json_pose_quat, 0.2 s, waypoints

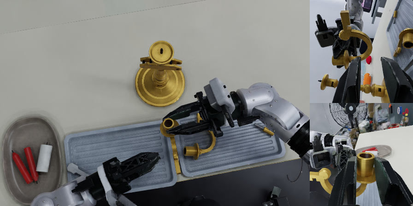R 254 0 147, -10 99 4, 97 10 -22, 20. L 204 40 96, 25 -97 4, -21 -9 -97, 25. Camera 142 50 822, 22 -4 -97, -19 -98 0
{"right": {"position": [0.254, 0.000, 0.147], "rotation": [0.585, -0.518, -0.457, -0.424], "gripper": 0.020}, "left": {"position": [0.204, 0.040, 0.096], "rotation": [0.011, -0.164, 0.674, -0.720], "gripper": 0.025}}

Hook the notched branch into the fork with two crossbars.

{"right": {"position": [0.253, 0.000, 0.148], "rotation": [0.584, -0.517, -0.458, -0.426], "gripper": 0.007}, "left": {"position": [0.211, 0.014, 0.097], "rotation": [0.010, -0.163, 0.673, -0.721], "gripper": 0.024}}
